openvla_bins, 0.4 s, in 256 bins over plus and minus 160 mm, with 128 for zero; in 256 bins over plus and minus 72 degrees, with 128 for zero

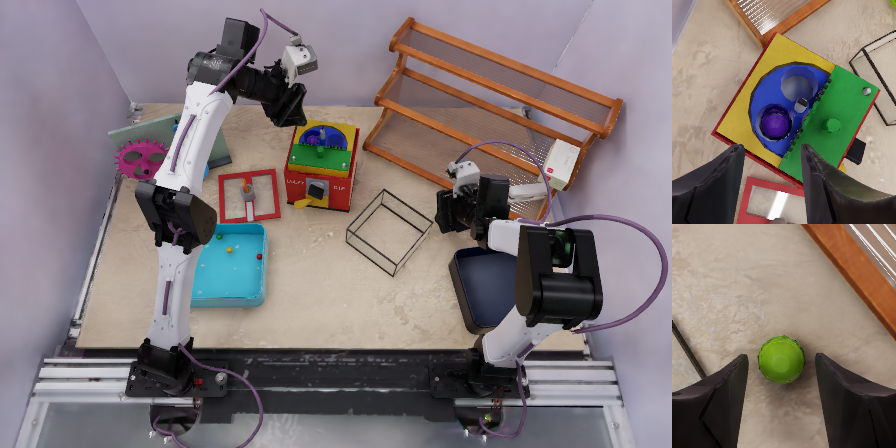R 273 -26 1078, -27 -31 91, 94 -28 18, 51. L -77 -240 938, 74 2 67, 37 82 -43, 43. Camera 963, 2 -48 -88

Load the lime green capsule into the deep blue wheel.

128 128 128 128 128 128 148 128 128 128 128 128 128 119
